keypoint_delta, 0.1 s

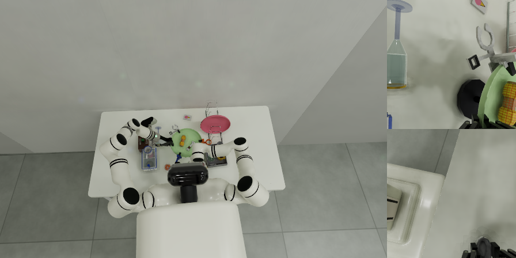R -44 1396 403, -16 98 -6, -34 0 94, 23. L -150 1324 581, 55 84 5, 83 -55 8, 6. Camera 1438, -1 89 46, 100 1 0

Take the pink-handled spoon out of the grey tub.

R499514499492500524508500480 L500500500495503499505497500
